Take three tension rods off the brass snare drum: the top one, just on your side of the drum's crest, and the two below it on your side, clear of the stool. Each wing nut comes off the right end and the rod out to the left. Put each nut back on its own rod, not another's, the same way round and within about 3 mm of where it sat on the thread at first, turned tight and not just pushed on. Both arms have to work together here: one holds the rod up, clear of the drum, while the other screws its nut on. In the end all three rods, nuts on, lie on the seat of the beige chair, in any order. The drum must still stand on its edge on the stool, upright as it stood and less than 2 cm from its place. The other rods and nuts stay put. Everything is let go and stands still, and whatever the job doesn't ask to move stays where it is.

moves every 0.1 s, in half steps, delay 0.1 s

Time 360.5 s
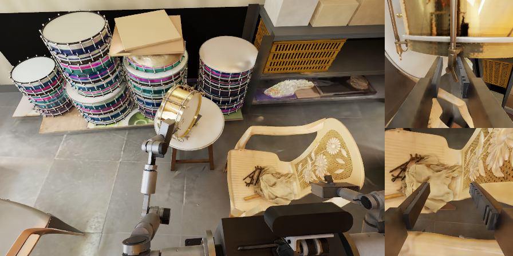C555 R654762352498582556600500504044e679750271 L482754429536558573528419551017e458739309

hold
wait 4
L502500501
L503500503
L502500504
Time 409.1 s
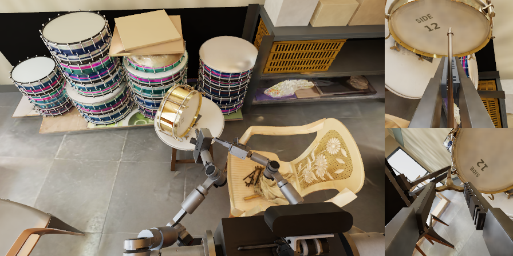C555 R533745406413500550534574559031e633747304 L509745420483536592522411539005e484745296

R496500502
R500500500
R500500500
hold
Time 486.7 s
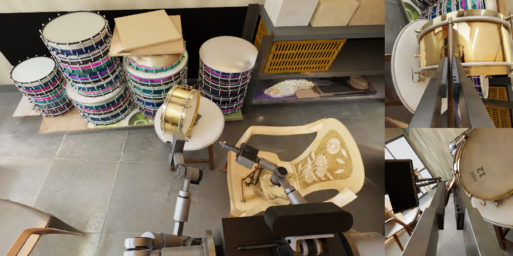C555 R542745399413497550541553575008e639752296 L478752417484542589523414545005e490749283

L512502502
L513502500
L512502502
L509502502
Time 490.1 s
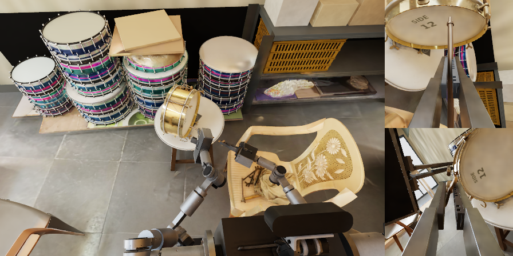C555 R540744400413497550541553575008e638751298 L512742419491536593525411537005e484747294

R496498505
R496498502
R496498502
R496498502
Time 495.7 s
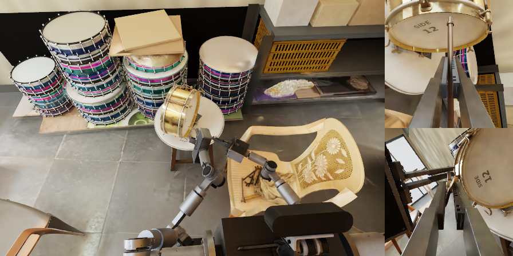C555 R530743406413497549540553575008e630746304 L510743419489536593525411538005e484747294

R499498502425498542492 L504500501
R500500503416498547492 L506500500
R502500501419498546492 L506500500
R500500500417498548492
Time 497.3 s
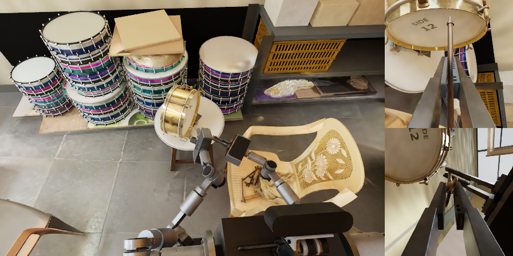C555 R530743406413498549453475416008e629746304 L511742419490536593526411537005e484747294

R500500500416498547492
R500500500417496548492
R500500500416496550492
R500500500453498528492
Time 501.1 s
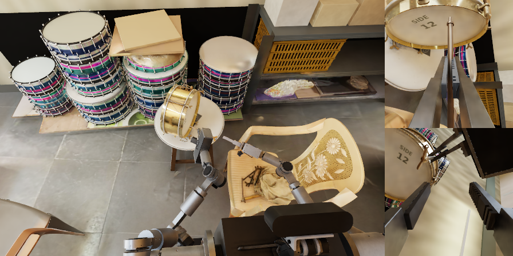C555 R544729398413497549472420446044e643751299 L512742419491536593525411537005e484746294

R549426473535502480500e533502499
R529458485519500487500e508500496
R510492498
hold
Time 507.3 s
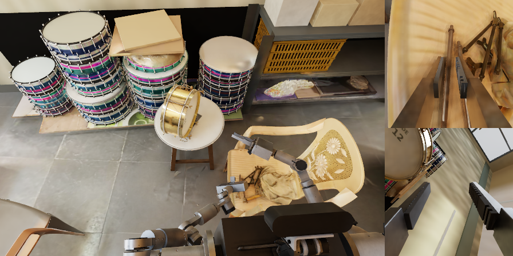C555 R552718394413498549464435433044e650751299 L578830379547573549586450491015e497743293

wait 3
L500496500
L500490500
L498486499
L500480500
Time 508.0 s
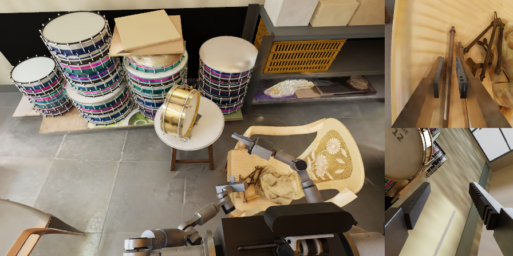C555 R552718394413498549464435433044e650751299 L577829379547573549586450492014e496743292

L501472498
L501466498
L500450497
L500436500
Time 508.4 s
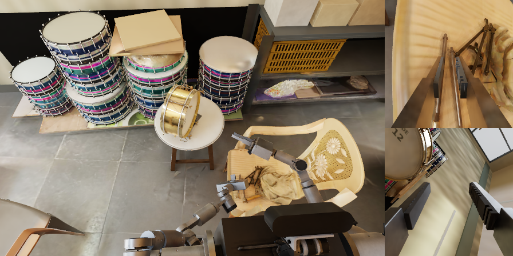C555 R552718394413498549464435433044e650751299 L577822379547573549587451492014e494745291

L501462498
L501492498
hold
hold
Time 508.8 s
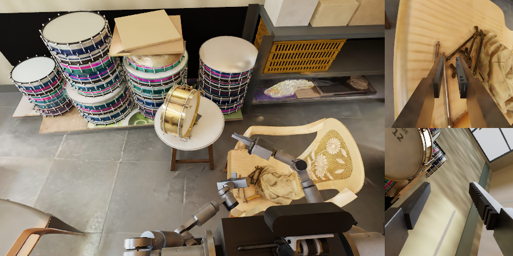C555 R552718394413498549464435433044e650751299 L577816379547573549586450492014e492746290

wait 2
L487490518500496500500e498498506
L450468562497482500500e491492526
L403432617496464499500e483482551
L361390658495450493500e476470572
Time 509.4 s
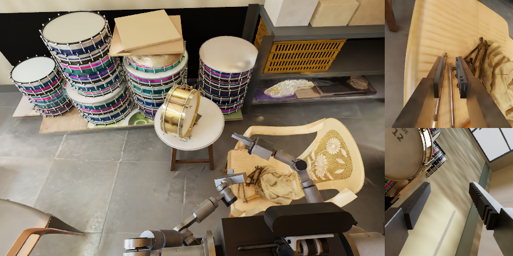C555 R552718394413498549464435433044e650751299 L569811388542574552587451501014e491744294

L334348674495442488500e471456583
L319312667494436482500e470442595
L320284644495434475500e468430593
L329268612497438469500e469422589
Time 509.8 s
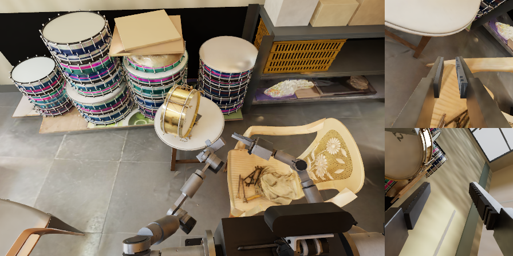C555 R552718394413498549464435433044e650751299 L533778422524574563571443540014e485735311

L346266577500446466500e470418579
L370284545500454466500e472420568
L399316520500464469500e478426554
L428360505502476476500e485444537
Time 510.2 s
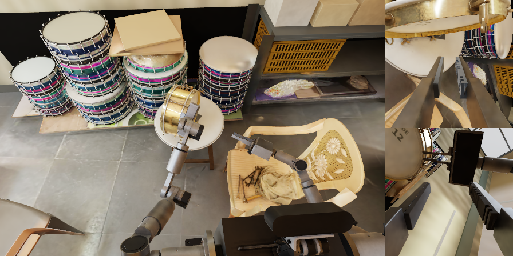C555 R552718394413498549464435433044e650751299 L500727436516570570532429563014e479718327

L459416499503488484500e490468521
L486468498501496493500e496488507
L498494499
hold
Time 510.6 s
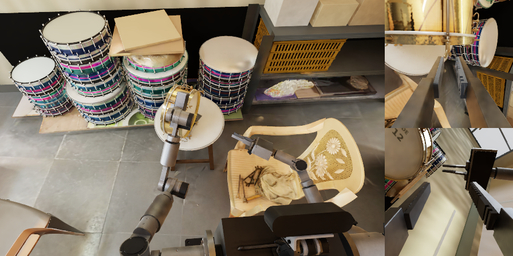C555 R552718394413498549464435433044e650751299 L495717436517568572523427564014e477712330

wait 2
L501508508
L504518517
L504520519
L504520519
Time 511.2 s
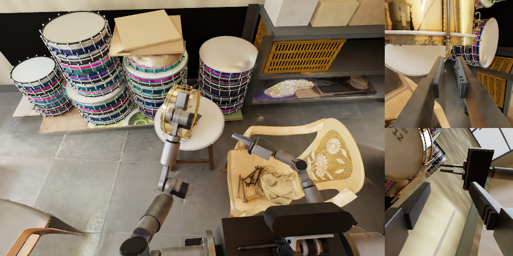C555 R552718394413498549464435433044e650751299 L496719438517568571523427564014e477712330

L504518519
L504512514
L502512513500500503500
L503516515
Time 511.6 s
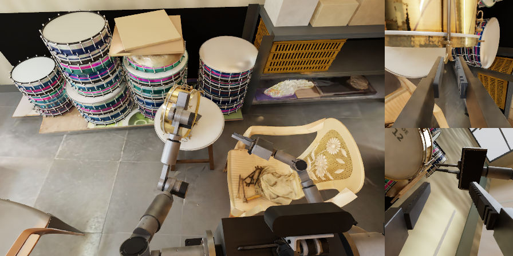C555 R552718394413498549464435433044e650751299 L497723442517568571523427564014e477712331

L503514515
L502512513
L502512513
L504510511
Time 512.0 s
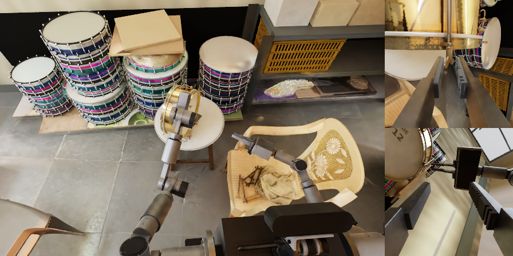C555 R552718394413498549464435433044e650751299 L497726445517568571524427564014e477711331

L502508510
L501508508
L501508508
L502504504
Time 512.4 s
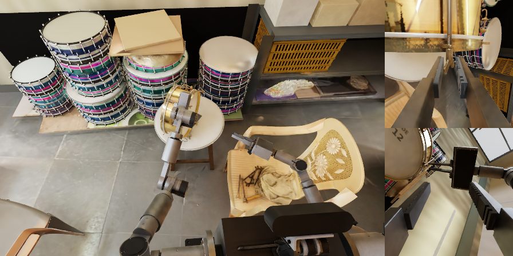C555 R552718394413498549464435433044e650751299 L497728447517568571524427564014e477711331

L502504504
L502504507
L500506506
L500504506
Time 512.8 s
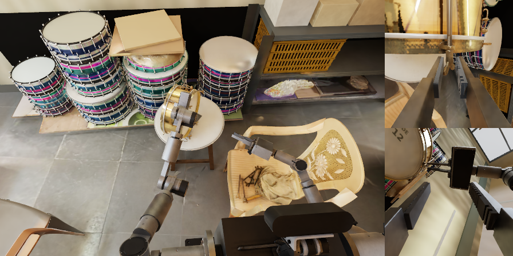C555 R552718394413498549464435433044e650751299 L498729448517568571524427564014e477710331

L502504504
L502504504
L502502504
L500502503
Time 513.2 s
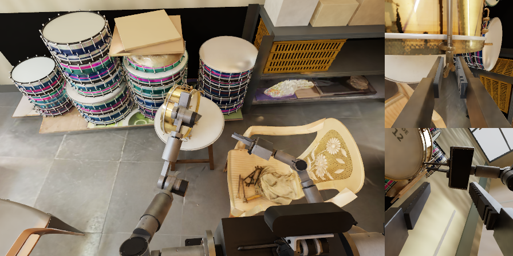C555 R552718394413498549464435433044e650751299 L498730449516568571524427564014e477710332

L500502503
L502504504
L502504504
L500502503
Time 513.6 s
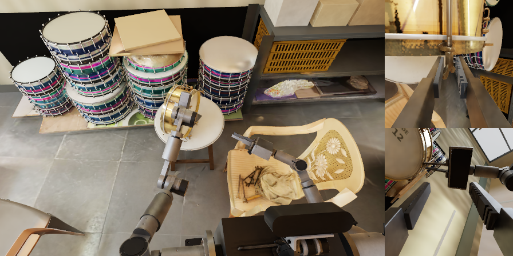C555 R552718394413498549464435433044e650751299 L498730450516568571524427564014e477709332

L500502503
L502504504
L502504504
hold
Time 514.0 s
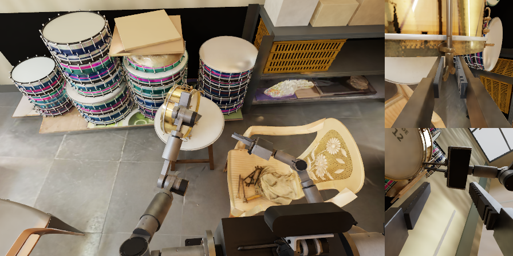C555 R552718394413498549464435433044e650751299 L498731450516568571524427564014e477709332

L500502503
hold
hold
hold
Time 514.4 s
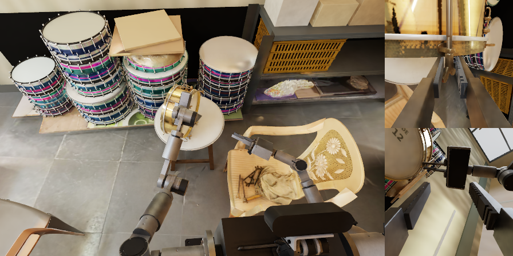C555 R552718394413498549464435433044e650751300 L498732451517568571524427564014e477709332

hold
R500500500539502478500 L499500502
R498498499579502457500 L499500504
R500500500587502450500
R502500501588504449500
R502500501590504450500 L498502499502500501485
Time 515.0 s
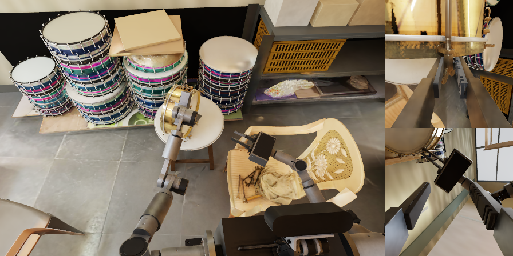C555 R552719394413498549451493413044e654750301 L498732451517568571524427564014e476708332

R502500501590502450500 L498502499502500501485
R500500500587502450500 L498502499500500500492
R500500500587504450500e512496508 L500500500500500500492
R502500501588504449500e512496508 L500500500507500498492
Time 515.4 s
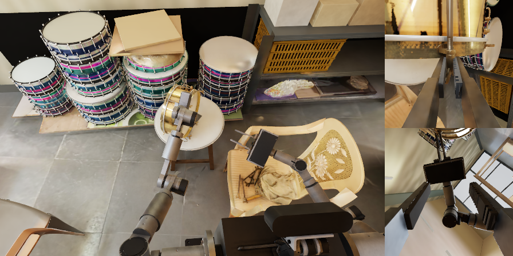C555 R552718394413497549461566435044e659749304 L498732451517568572524427564008e476710332

R500500500588502449500 L500500500514500496492
R500500500588502449500 L498502499516500493492
R502500501587502450500 L498502499518500494492
R502500501588502452500 L500502500521500494492
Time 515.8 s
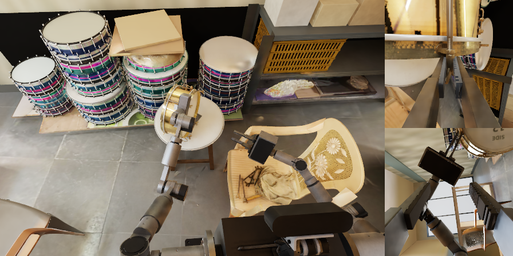C555 R552719394413498549500600504044e664747307 L498731451519559579520419555008e476718327

R500500500590504450500 L501502498523500491492
R500500500587504450500 L500502497526500491492
R502500501588502449500 L498504499527500489492
R502500501588502449500 L498504499527500489492
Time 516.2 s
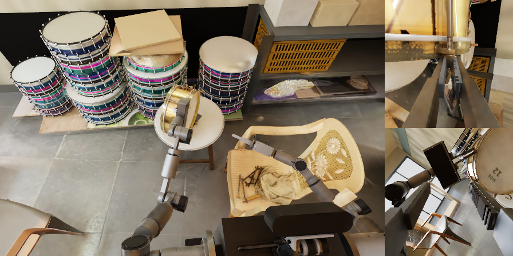C555 R552719394413498549534568565044e668745309 L498731451523541588514409539008e476729319

R500500500587504450500e512492508 L500502497527498489492
R500500500588504452500e510494506 L500502497529498488492
R500500500590502450500 L500502497530500489492
R502500501588502449500 L500502497529500490492
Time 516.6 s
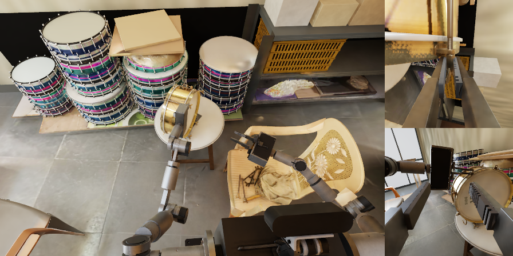C555 R551719394413497549549505587044e670743311 L498731451525522594506402521008e476737311

R502500501588504449500 L500502497527500489492
R500500500549502473500 L500500497526500491492
R500500500510500495500 L498498499525500492492
L498500499514500496492
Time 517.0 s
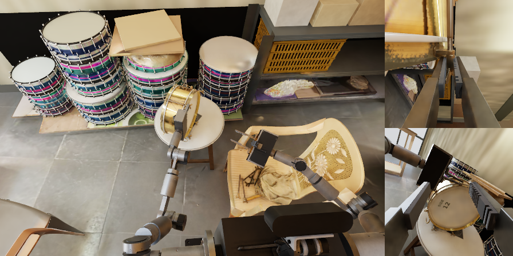C555 R552719393413497549544453577044e673741313 L498730451526498597498400498008e474741305

L500500497
L501498498500500500514
L501498498500500500506
hold
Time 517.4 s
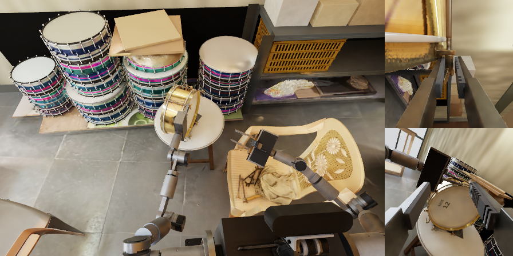C555 R552719394413497549544453577044e673741313 L498730451526496597498400497014e473742305

hold
hold
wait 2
L498504490
L496508481
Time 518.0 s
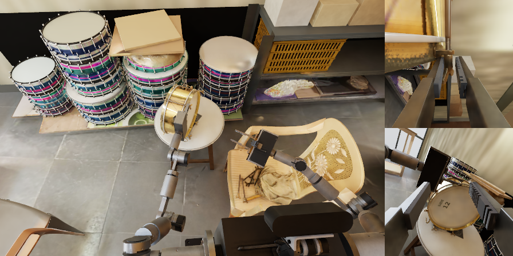C555 R552719394413497549544453577044e673741313 L498730451526496597497400497014e473742304

L496506486
L496506486500500500527
L496506483500500500527
L496508483500500500518
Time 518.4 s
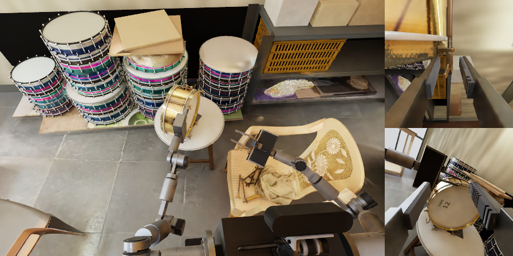C555 R552719394413497549544453577044e673741313 L497730447526495597497400495036e473744302

L499504492485500506505
L504502498470500511500
L506498502467500511500
L506494502468500513500
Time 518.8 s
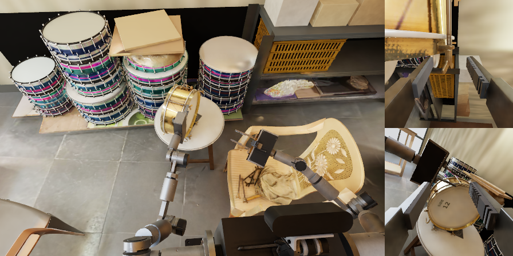C555 R552719394413497549544453577044e673741313 L497730446526510596503400509040e474743303

L507494501467500514500
L506492500468500513500
L504492501482500506500
L503490503485500506500
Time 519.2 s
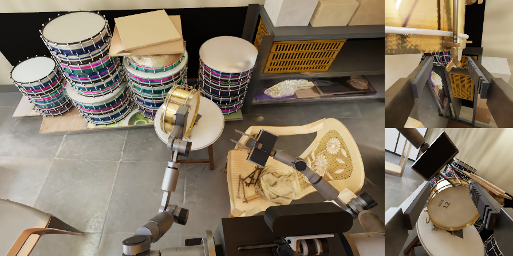C555 R552719394413497549544453577044e673741313 L498731446524533591511406532040e477736312

L503496500477500509500
L503490503479500509500
L504492501484500507500
L503492500484500507500
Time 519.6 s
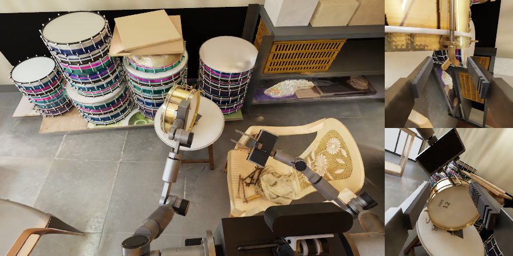C555 R552719394413497549544453577044e673741313 L499730446521548585517412545040e477728319

L504492501484500507500
L504494501485500506500
L502494501486500504500
L502492501488500505500
